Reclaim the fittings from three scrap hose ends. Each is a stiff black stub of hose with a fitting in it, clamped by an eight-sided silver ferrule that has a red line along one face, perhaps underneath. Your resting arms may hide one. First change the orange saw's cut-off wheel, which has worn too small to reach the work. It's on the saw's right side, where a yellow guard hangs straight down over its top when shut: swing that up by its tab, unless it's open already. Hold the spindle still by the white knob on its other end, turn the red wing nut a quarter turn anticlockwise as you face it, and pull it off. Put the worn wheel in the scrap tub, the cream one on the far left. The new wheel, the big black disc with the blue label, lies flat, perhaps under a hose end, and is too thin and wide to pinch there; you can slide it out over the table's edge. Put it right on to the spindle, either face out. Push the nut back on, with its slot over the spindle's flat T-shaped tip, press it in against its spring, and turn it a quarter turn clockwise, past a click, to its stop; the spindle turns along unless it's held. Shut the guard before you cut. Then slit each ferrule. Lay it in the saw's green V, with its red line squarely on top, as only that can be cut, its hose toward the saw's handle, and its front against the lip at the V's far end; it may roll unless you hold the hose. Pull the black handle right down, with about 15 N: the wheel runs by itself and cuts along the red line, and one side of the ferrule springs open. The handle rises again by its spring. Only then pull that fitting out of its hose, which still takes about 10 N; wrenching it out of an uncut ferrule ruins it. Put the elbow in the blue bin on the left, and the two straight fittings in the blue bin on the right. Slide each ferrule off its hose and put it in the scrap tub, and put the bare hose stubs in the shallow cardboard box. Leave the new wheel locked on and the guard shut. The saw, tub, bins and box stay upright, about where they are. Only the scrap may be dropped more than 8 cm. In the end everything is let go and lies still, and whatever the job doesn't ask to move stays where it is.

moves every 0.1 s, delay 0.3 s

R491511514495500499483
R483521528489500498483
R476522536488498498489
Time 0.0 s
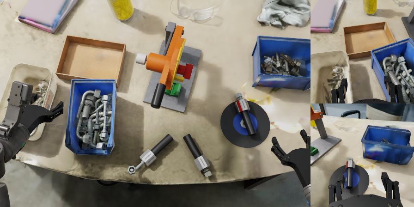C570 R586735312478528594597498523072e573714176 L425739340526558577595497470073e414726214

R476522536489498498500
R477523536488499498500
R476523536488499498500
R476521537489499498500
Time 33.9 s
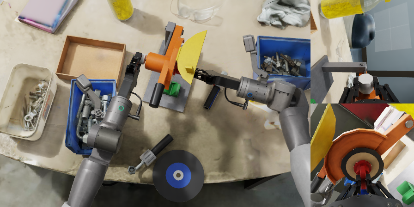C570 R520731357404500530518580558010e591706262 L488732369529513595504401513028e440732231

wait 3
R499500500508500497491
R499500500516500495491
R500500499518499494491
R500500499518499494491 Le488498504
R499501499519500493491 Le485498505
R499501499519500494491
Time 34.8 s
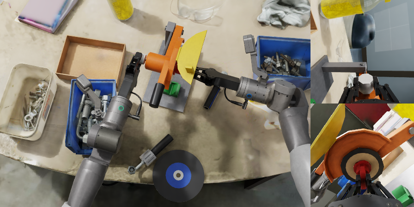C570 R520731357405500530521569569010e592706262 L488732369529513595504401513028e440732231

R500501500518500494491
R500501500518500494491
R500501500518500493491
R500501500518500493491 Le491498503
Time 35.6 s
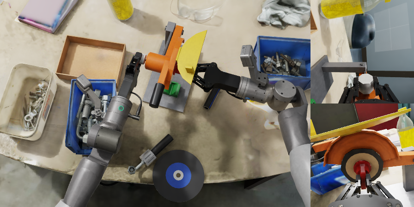C570 R520730357404500530529518594010e591706262 L488732369529513595504401513028e435731233

R500501501518500493491
R500501501519500493491
R500501501519500494491
R500501501518500494491
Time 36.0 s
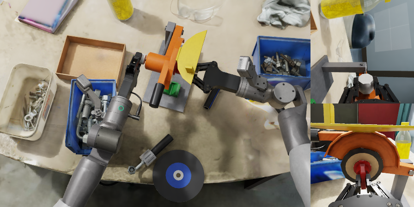C570 R520730357404499529529489595010e591706263 L488732369529513595504401513028e434731234

R501501501518500493491e502495504 Le494499503
R501501502518500493491 Le493498503
R501501502518500493491
R501501502518501494491
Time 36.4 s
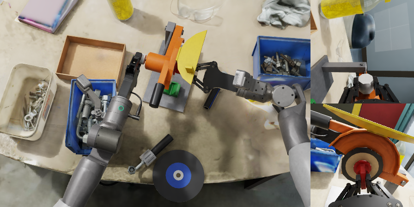C570 R520731356404499529527461588010e591705263 L488732369529513595504401513028e434731234

R501501502510501497491
R501501502
R501501502
R501500502
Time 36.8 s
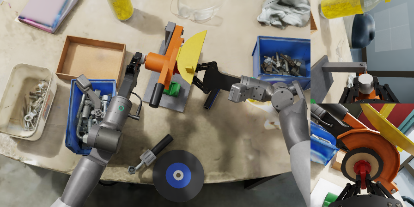C570 R520731356404500528522437575010e591704264 L488732369529513595504401513028e432731234

R501500502
R501501502
R501501502
R501500502
R504500501
R507501500
R509500499
R509500499
R508500499
R509500499
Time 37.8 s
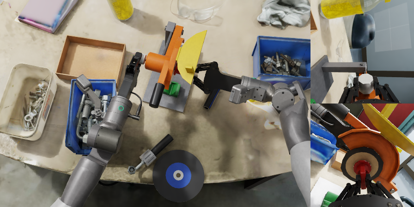C570 R520731356404499529522437574010e592704264 L488732369529513595504401513028e432731234

R510501499
R509501498
R509501498
R509501498e500504496
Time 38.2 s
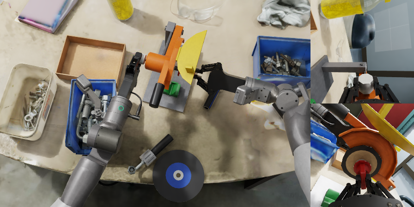C570 R523730355404499529523437574010e593704263 L488732369529513595504401513028e432731234

R505500499e498504497
hold
hold
hold
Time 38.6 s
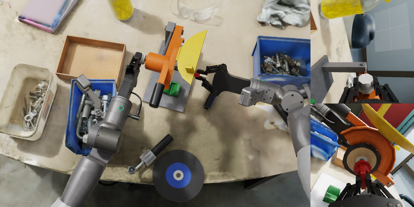C570 R526731355404500529523437574010e594704262 L488732369529513595504401513028e432731234

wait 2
L500500500500500500519
L500500500500500500519
L500500500500500500517
L499500500500500500505
hold
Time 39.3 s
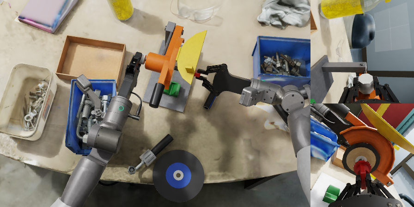C570 R526731355404500529523437574010e594705262 L488732369529513595504401513035e432731234

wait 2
R522500491 L492496479500501501500
R545500481500502500491 L486494457501502503500
R536501487 L490497461505503514479
R512502494 L497501474509503523479
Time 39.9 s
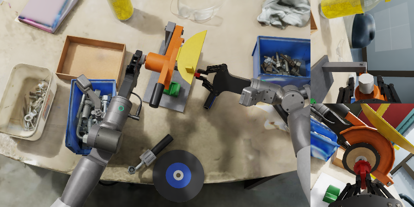C570 R527730354404499529523437574010e594705261 L487732368529514595505401513046e431731233

L504501482510504526485
L506503485509504526500
L506502487510504526500e488495499
L506501487510504526500e490496499
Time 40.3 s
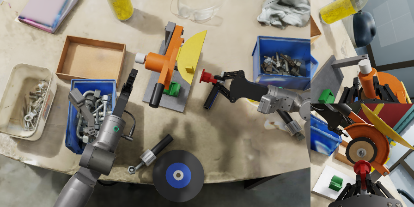C570 R538731350405500531524437574010e600704256 L484731355530513595528404504027e422729224

L506503486509504526500
Re496504499 L506502486509504526500
Re496505499 L509501487510504526500
L512501487510504526500
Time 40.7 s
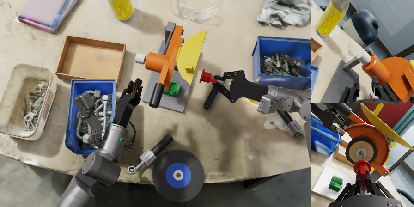C570 R538731350405500531524437574010e600704256 L486732350529512595563423490025e416727224

L519501487509505526500
L525500487510505526500
L532498487510504525500e512505510
L536500486509504526500e517507511
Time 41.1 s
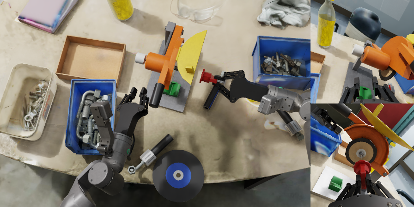C570 R538730350405499531524437574010e599705256 L489733345529512595587455478025e412725226

L530500496506503518500
L522500506504502510500
L512500514503501504500
L509500516
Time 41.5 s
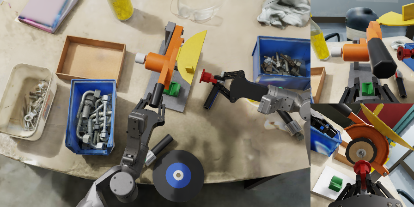C570 R538731350405500531524437574010e599705256 L501734340530511595595493470025e415726231

L506500517
L506499517
L505499518
L505499518
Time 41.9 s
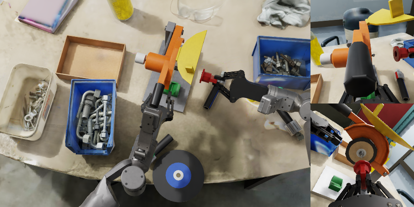C570 R538731350405500531524437574010e599705256 L506734345531510594595500469025e420727236

L503498512500500500475
L501498505500500500475
L501499501500500500486
L500499501
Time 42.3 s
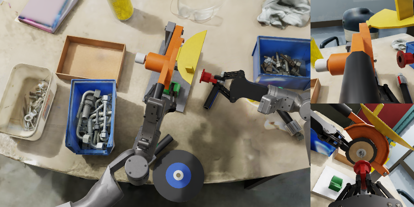C570 R538731350405500531524437574010e599705256 L508735351531510594595500469020e423727240

L499499501
L499499501
L500499501
L500498501
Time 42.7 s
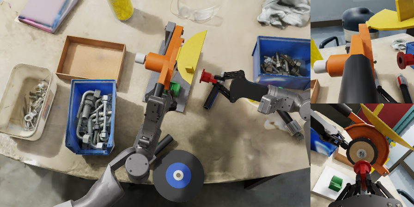C570 R538731350405500531524437574010e599705256 L508735352531511594595500468003e424727241

L499499501
L499499501
L500498501
L500498501
L499498501
L499498501
L500498501
L500498501
L500498501
L499498501
L499498501
L500499501
L500498501
L499498501
L499498501
L500498501
L500498501
L499499501
L499499501
L500498501
L500498501
L499499501
L499498501
L502498500500499500514
L505498499500498499510
L507499498501498499508
L506500501
L504500504
L503499504
L502499502500500500488
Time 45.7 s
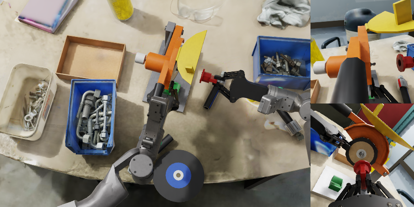C570 R538731350405500531524437574010e599705256 L509734352529510595596500471012e426728241

L501500501500500500488
L501499501500500500495
hold
hold
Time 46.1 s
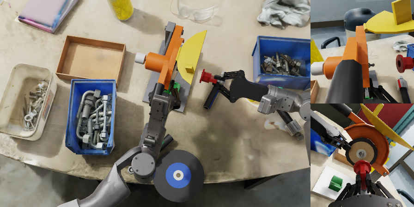C570 R538731350405500531524437574010e599705256 L510734353529510595596500471004e427728242

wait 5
L503499499
L506499498
L508499497
L509500497
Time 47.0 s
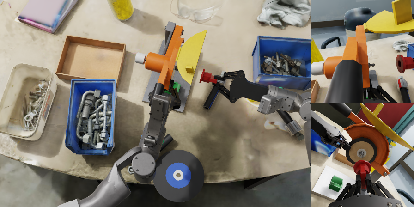C570 R538731350405500531524437574010e599705256 L510734353529510595596500471002e427728242

L508500497
L505500498
L503500499
hold
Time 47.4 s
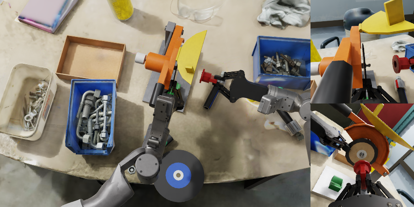C570 R538731350405500531524437574010e599705256 L513734352529510595596500471002e429728242

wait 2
L503500499
L506500498
L506499498
L506499498
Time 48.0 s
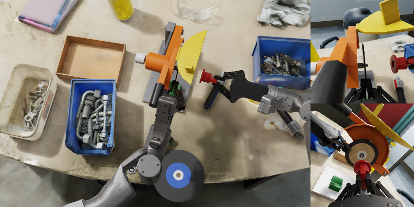C570 R538731350405500531524437574010e599705256 L514734352529510595596500471002e430728242

L506500498
L505500498
L505500498
L506500498
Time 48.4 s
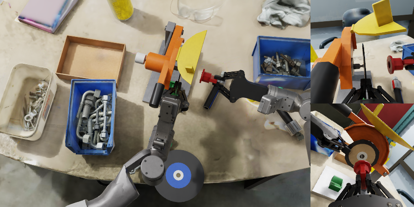C570 R538731350405500531524437574010e599705256 L516734351529510595596500471002e431729242

L506500498
L503501499
hold
hold
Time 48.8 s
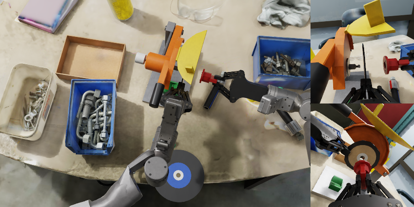C570 R538731350405500531524437574010e599705256 L518734350529510595596500471002e433729242

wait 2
L490506480489506500499
L479512460479512501499
L470510452477514501499
L470509452477513500499
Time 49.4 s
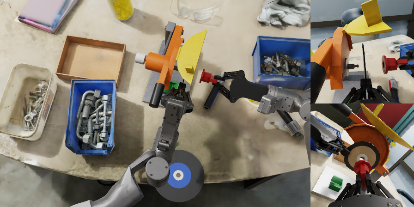C570 R538731350405500531524437574010e599705256 L519735349531514594595499469002e431728241

L462502461488506495499
L454495469497500491499
L448496475504493488499e458476444
L445490483511488485499e467474441
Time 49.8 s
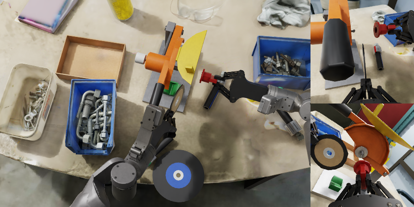C570 R538731350405500531524437574010e599705256 L509740330547540579588486455002e414725231

L444495492508489488499
L443498503504491492499
L444495514503492494499
L445497519501493496499
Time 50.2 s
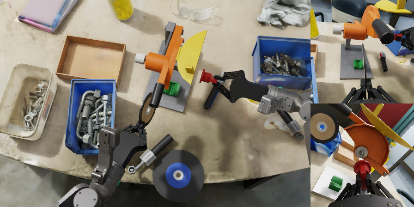C570 R538731350405500531524437574010e599705256 L488736322544524587588473462002e399716213

L445496522500493498499
L445494522500493498499e489484493
L445494522500493497499e492487492
L444495522500493496499
